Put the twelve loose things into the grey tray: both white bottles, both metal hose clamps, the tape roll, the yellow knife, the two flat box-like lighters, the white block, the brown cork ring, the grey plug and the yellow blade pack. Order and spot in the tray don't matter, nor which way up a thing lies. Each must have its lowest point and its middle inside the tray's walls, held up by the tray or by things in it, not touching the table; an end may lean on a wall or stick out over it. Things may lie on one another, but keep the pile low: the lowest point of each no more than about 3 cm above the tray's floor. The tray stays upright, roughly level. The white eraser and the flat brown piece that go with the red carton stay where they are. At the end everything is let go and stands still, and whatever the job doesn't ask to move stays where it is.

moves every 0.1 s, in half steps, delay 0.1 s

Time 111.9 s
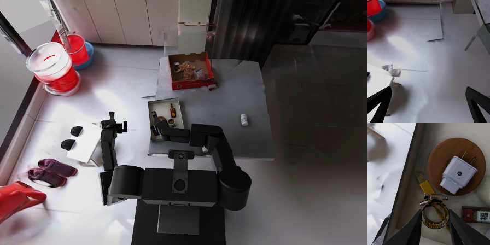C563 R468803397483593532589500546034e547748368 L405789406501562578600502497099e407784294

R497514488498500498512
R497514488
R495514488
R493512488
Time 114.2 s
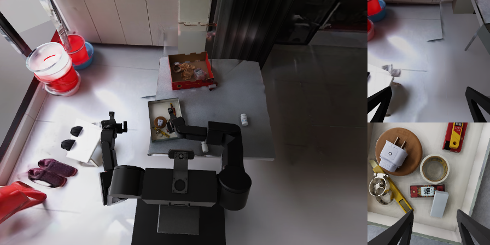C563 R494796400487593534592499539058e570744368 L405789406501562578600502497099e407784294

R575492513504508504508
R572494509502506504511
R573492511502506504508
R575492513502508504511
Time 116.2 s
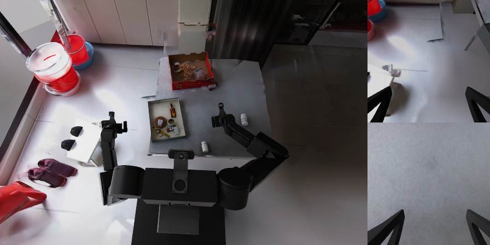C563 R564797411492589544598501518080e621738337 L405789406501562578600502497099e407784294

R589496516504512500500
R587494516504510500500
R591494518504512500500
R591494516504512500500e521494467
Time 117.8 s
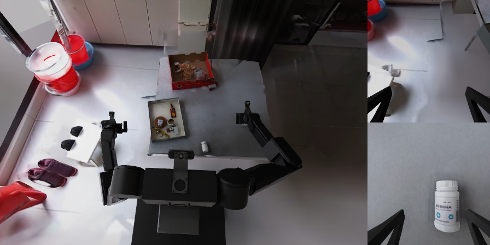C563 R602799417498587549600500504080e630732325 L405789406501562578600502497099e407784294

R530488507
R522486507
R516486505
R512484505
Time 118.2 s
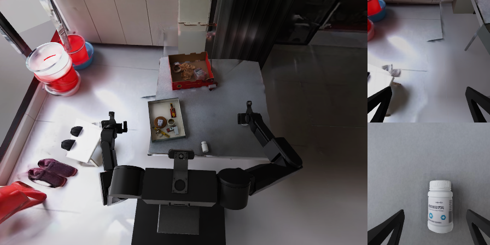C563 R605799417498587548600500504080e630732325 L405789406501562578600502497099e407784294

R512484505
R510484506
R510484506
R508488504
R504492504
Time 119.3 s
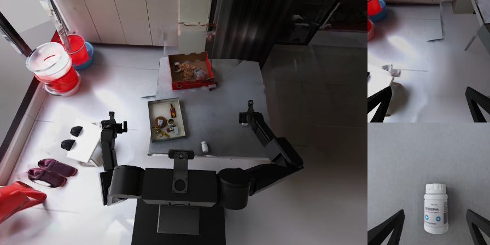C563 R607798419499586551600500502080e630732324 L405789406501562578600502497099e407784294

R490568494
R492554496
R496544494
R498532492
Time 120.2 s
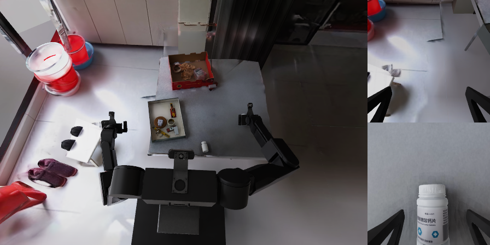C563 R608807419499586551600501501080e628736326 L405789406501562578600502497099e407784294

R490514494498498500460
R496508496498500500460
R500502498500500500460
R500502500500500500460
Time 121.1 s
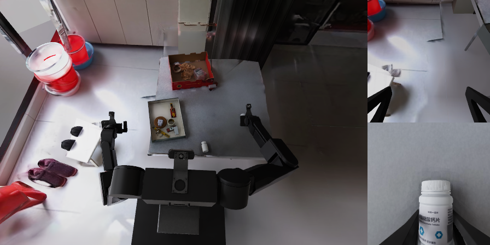C563 R607808419498586550600501502038e628736326 L405789406501562578600502497099e407784294

R482428505
R464398512
R465412522508496502490
R477446521510496502490e502496498
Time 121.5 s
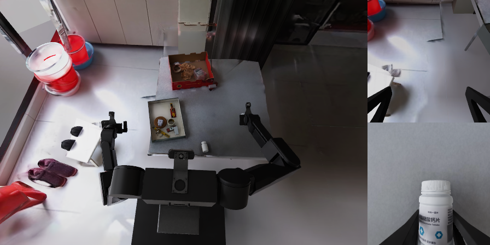C563 R603801417500588547600500501038e629734326 L405789406501562578600502497099e407784294

R498476508e502504494
R500484506
R498490504
R498488504
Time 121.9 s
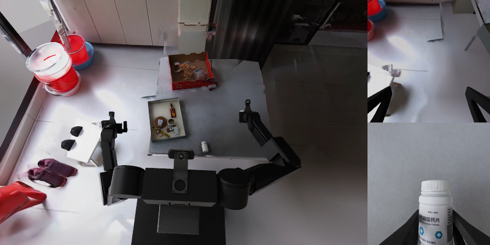C563 R602797418500587549600499502039e629733326 L405789406501562578600502497099e407784294

R500488504
R498490504
R498494502
R500496502
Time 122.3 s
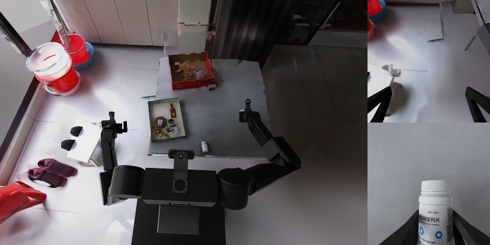C563 R602796419500587550600500502039e629733326 L405789406501562578600502497099e407784294

R500496502
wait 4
R474488503500494500490
R448476506500490500490
R427474513502488500490
R415476520504486502490
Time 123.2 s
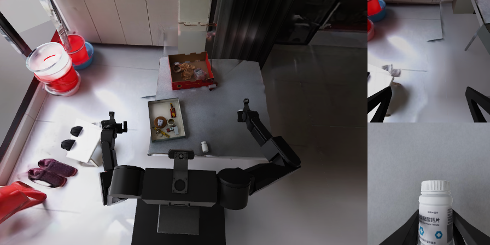C563 R598793419498587549600500504039e629734327 L405789406501562578600502497099e407784294

R413490514502484502490
R420500510500486498490
R422500510500486498490
R418498512500484500490
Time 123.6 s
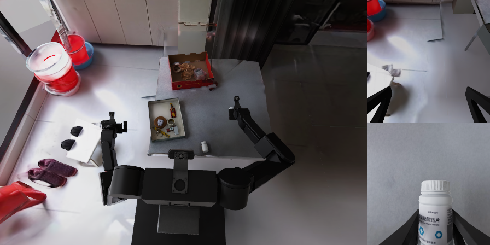C563 R583791421493587549599501512039e624736332 L405789406501562578600502497099e407784294

R420498512500486500490e467524532
R422500512500488498490e465526532
R418500512502488502490
R420500512502486500490
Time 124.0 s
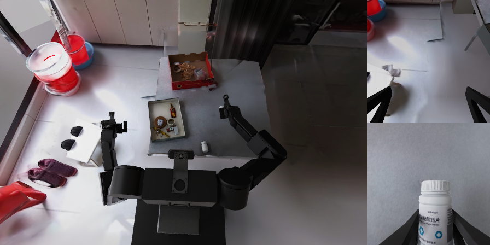C563 R568791424489587548598500521039e618740339 L405789406501562578600502497099e407784294

R426500511500488498490
R422500512500488500490
R423500514500486500490
R428504511500486498490
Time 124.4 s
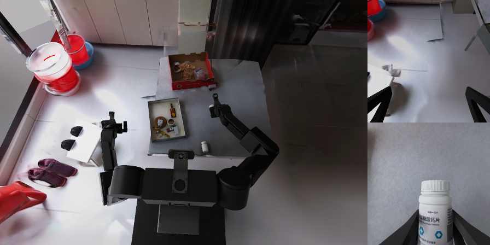C563 R552790425484587547596502529039e611743345 L405789406501562578600502497099e407784294

R431502515502488496490
R431504513500490496490
R429504513500488498490e449516532
R431504515500488498490e449516530
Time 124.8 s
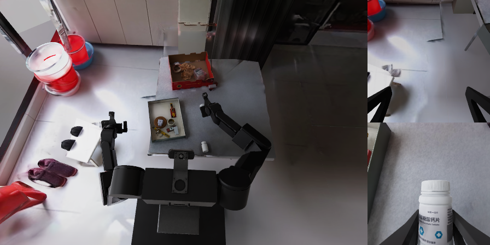C563 R538790427480586546592501538039e603744352 L405789406501562578600502497099e407784294

R431506513498492500490
R433504515500492498490
R433500517502490498490
R431502515502488496490
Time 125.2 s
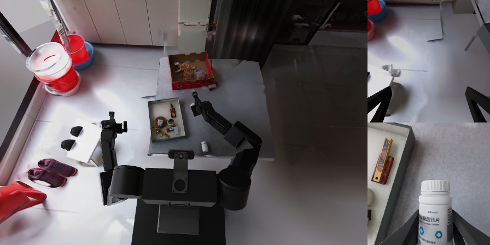C563 R523790429476586544589502545039e594747357 L405789406501562578600502497099e407784294

R431506513500488496490
R431504515500488496490
R431502517500490498490
R433502517502490498490e441500523
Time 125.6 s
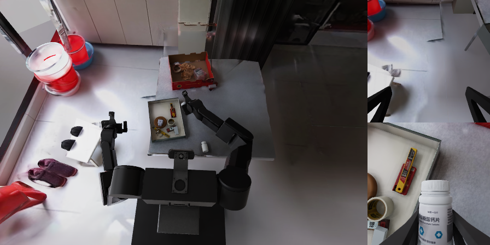C563 R509790430472586542585502552039e583747363 L405789406501562578600502497099e407784294

R433506515500490496490e439500521
R431506513498490498490
R433500517500490498490
R437498519502492496490
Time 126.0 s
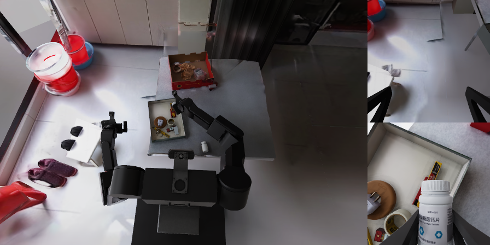C563 R494791432469587539580502560039e572747367 L405789406501562578600502497099e407784294

R435506517502490496490
R431514513500488496490
R441528513500492496490
R455536514500494496490
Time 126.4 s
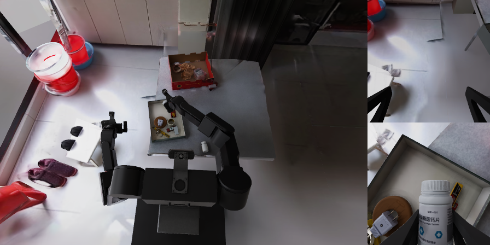C563 R479791434465586538575502566039e560744370 L405789406501562578600502497099e407784294

R478534509498498494490
R498536510
R502536508
R502542504
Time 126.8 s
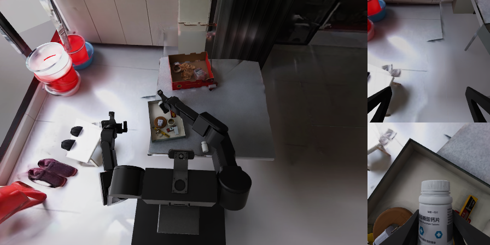C563 R474796436465586537574502567039e552744371 L405789406501562578600502497099e407784294

R498538498
R498532496
R502532494
R504532494
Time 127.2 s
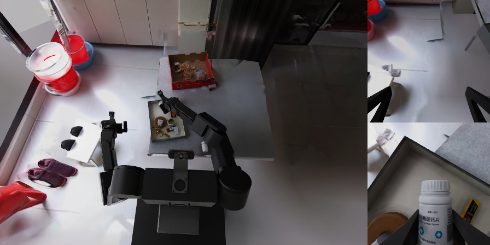C563 R474799437465586537574501567039e550744371 L405789406501562578600502497099e407784294

R502532494
R500530494
R500526494
R500524494
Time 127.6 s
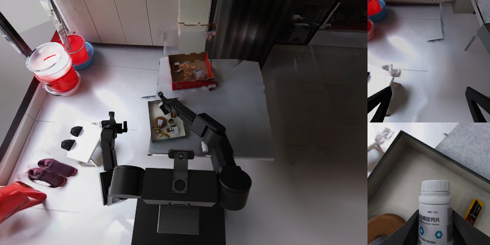C563 R474802437465586537574501567039e550745370 L405789406501562578600502497099e407784294

R502522494500498496515
R500518492500498496515
R500516492500498496514
R500516492
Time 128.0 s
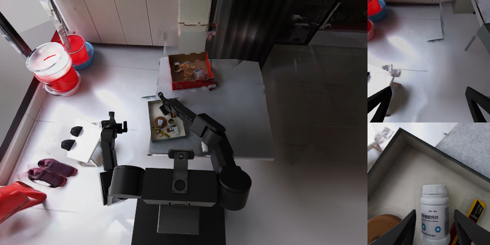C563 R474803437465586537574501567051e549745370 L405789406501562578600502497099e407784294

R500516492
R500514494
R500512494
R500506498
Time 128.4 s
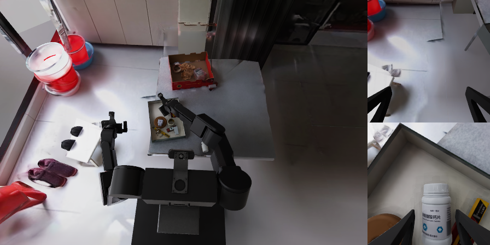C563 R474805437466586537574500568052e549745370 L405789406501562578600502497099e407784294

R502504500
hold
hold
hold
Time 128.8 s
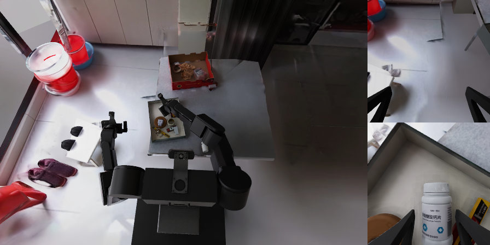C563 R474805437466586537574500568052e549745370 L405789406501562578600502497099e407784294

hold
R506468500
R512434499
R519418487504504504500
R535422480506508506500
R541444466504508506500
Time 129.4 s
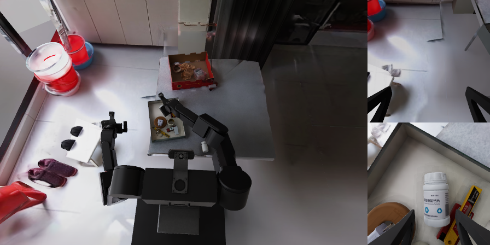C563 R478799433470588536576499565052e554746370 L405789406501562578600502497099e407784294

R542464456504510506500
R535488438502508506505
R537494434500508504505
R541490442500508504508
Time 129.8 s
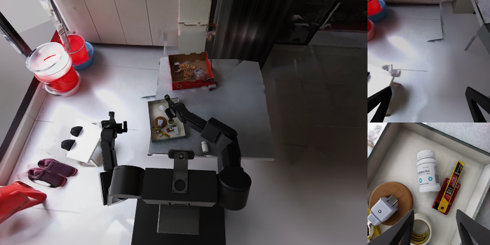C563 R487795424473587540582499558055e567750366 L405789406501562578600502497099e407784294

R544486446502508504506
R548490446502510504508
R547494444502510504505
R547494444502508502507
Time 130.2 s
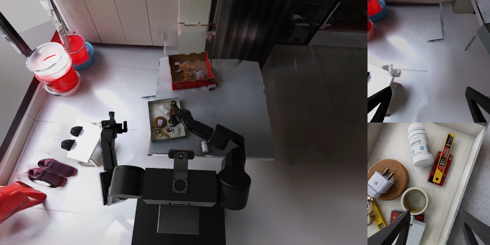C563 R496795414475587543586500550065e576755360 L405789406501562578600502497099e407784294

R547494444500508502506
R547494444500508502508
R547496442500508502506
R549498442500510502500
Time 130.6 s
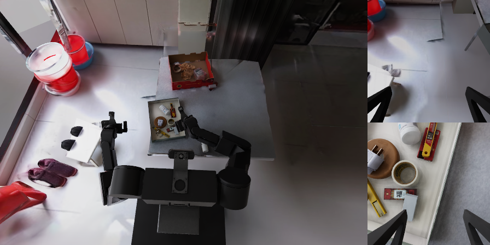C563 R506795404479587545590500543074e585759354 L405789406501562578600502497099e407784294

R549498442500510500500
R547498442500508500500
R547496442502508502500
R549498442500510502500
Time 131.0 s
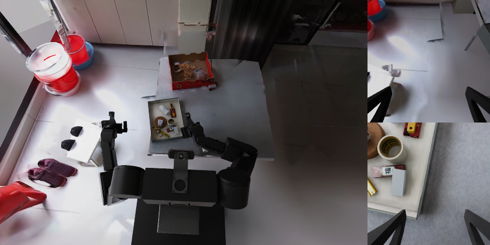C563 R516795394483587547594500535075e593761347 L405789406501562578600502497099e407784294

R549500440498510502500
R547498444500510502500e543486476
R549498442500510500500e543482478
R546496446500506498500
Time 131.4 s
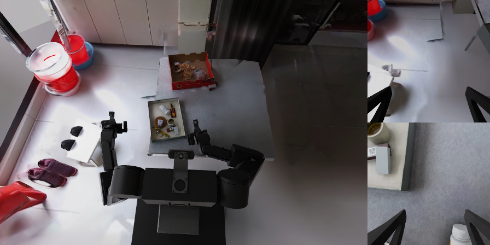C563 R526797383487587548597500526075e600762340 L405789406501562578600502497099e407784294

R536492456500506502500
R530500459498504502500
R521496477
R519496483500504500500e516484501
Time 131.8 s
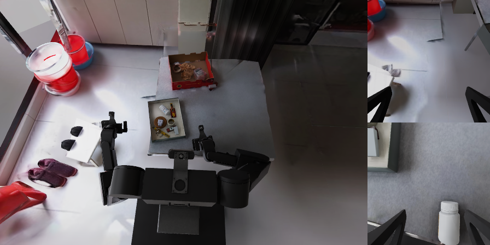C563 R532797375489587548598500522075e606761336 L405789406501562578600502497099e407784294

R517494483e514484503
R517494483500500498500
R520486493
R516490491502502500500
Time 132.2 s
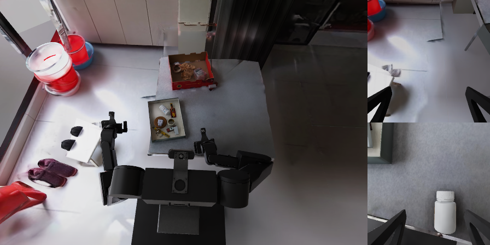C563 R535798371490587548598500519075e607760334 L405789406501562578600502497099e407784294

R516492489502504500500
R516494489
R513496485
R514498489
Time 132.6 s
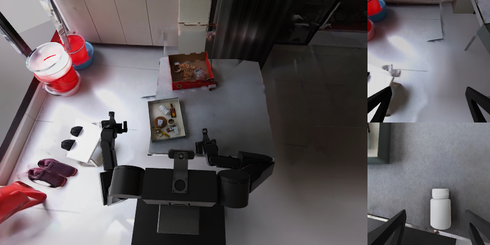C563 R537797370491587549598500518075e609759334 L405789406501562578600502497099e407784294

R508496496
R506496498
R506494498
R506494498
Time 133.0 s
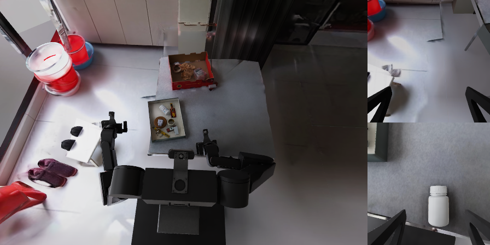C563 R537797370492587549598500518075e610759333 L405789406501562578600502497099e407784294

R504496500
hold
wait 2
R498522502500504500500
R496544506
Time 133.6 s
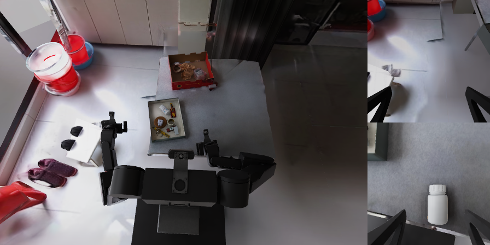C563 R538797369491586550598500518075e610759332 L405789406501562578600502497099e407784294

R498560502
R502556506
R502542508
R502534506e493522476
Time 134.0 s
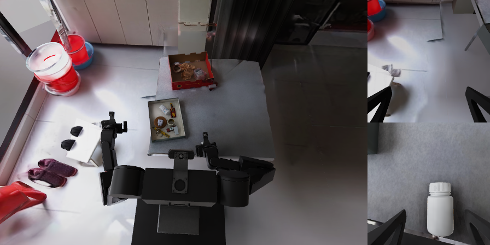C563 R538806369491586549599500517075e610763327 L405789406501562578600502497099e407784294

R498518506e493516484
R498510504
R496500508
R496500508
